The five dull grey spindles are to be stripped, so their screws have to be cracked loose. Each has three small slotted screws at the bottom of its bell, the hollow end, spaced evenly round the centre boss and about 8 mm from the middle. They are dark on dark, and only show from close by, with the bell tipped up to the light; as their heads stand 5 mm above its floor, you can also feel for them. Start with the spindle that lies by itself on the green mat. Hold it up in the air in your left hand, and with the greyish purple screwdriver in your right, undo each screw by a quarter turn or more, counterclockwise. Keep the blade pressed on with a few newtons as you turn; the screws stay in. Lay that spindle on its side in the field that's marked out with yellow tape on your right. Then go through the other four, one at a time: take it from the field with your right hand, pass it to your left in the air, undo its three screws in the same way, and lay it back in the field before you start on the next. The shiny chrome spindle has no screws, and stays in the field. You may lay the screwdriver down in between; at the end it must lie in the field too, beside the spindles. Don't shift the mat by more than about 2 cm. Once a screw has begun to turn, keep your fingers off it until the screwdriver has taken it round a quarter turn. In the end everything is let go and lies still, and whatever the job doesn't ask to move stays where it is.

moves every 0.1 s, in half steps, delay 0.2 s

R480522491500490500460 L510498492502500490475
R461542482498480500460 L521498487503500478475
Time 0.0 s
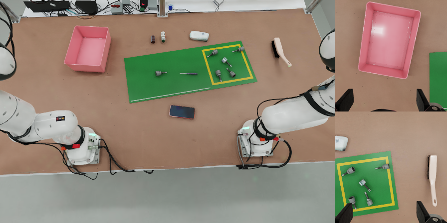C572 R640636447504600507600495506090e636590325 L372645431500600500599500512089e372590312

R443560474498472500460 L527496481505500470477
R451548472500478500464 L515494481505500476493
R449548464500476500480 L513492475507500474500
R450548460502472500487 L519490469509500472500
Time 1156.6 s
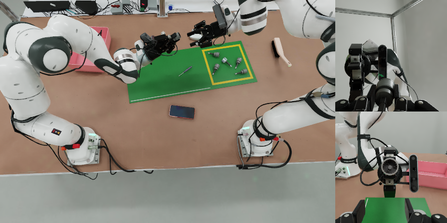C572 R528672401406530482480498598060e628588319 L516663400582446517447416490030e399609338

R460494508
R460494506
R460496508
R460496508
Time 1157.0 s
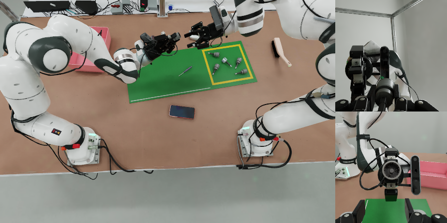C572 R525672400406530482481499598060e628588318 L516663400582446517447416490030e399609338

R460494510
R459494512
R465492515
R469490517
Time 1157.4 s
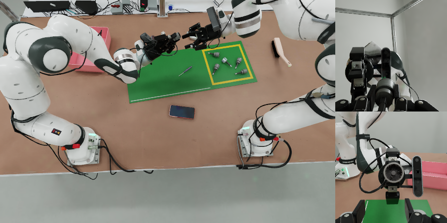C572 R522673398406531482481499598060e627588318 L516663400582446517447416490030e399609338

R473490519
R475488519
R477490519
R481492515
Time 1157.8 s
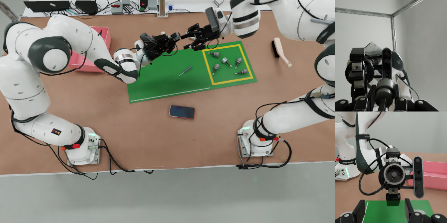C572 R521673398406531482481500598060e627589319 L516663400582446517447416490030e399609338

R490496512
R496498504
R502500500
R504498496
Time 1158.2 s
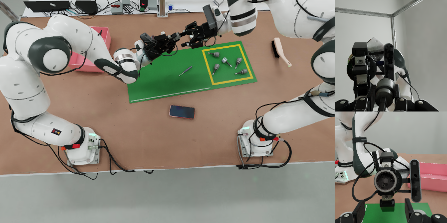C572 R518672401406529481481501598060e626590321 L516663400582446517447416490030e399609338

R504498494
R504498494
R508490496505498484516
R514484497507498468516
R518478499512498452515
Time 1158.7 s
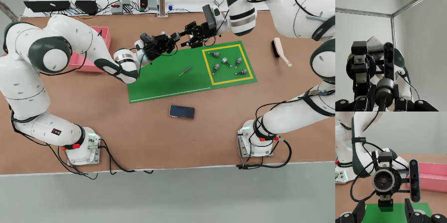C572 R518672401406530481481501598061e626589321 L516663400582446517447416490030e399609338

R518466497514500447500
R518464495516500445500
R520468495514500445500
R522476497514500445500
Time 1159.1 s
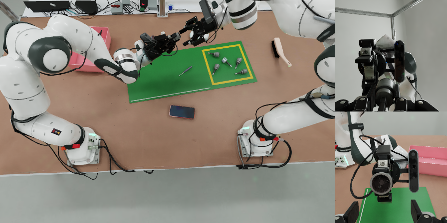C572 R519670402415550482480502598076e626588317 L516663400582446517447416490030e399609338

R522480501514500445500
R520484505512500444500
R518484507512500444500
R518484507512498444500
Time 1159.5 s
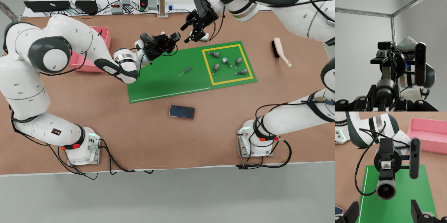C572 R521665401433573486481501598076e627587312 L516663400582446517447416490030e399609338

R518484505510498444500
R516486509508498444500
R511490512508498444500
R509492516508498444500
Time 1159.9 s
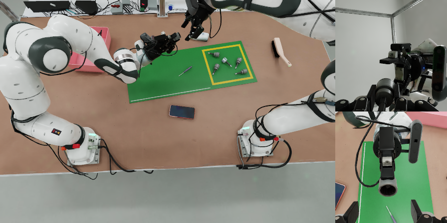C572 R523662400456589493482499598076e625587311 L516663400582446517447416490030e399609338

R507494518506498444500
R501502518504498456500
R495508518503498466500
R493516518501500476500
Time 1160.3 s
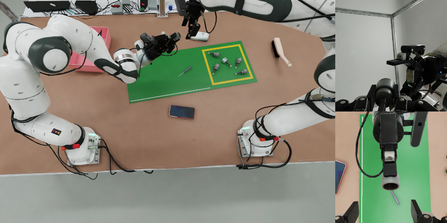C572 R524659400483599498481499598076e621589317 L516663400582446517447416490030e399609338

R495518516501500478500
R492520512501500484500
R488520509501498486500
R488522507500498490500
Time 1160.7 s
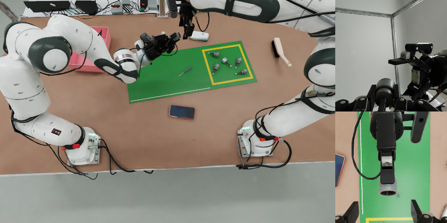C572 R521660400490600498481500598076e617591322 L516663400582446517447416490030e399609338

R492520506500498490500
R496518508500500492500
R502514510502500492500
R502512510502500492500
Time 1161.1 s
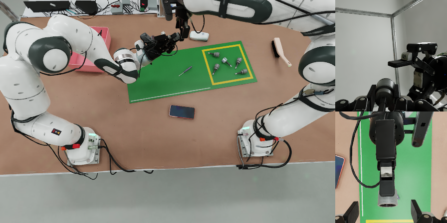C572 R517663400492600498481501598076e614593324 L516663400582446517447416490030e399609338

R500514510502498492500
R496516510502498492500
R496516512502498492500
R499514514502500492500
